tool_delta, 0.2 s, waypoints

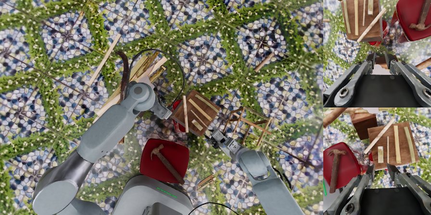R 266 835 -92, -31 91 29, 69 0 73, 36. L 16 777 45, 28 96 -7, -63 12 -77, 28. Camera 1317, 1 100 6, 100 -1 0

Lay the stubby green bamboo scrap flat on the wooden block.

R490495455499500500501 L500500500500500500501
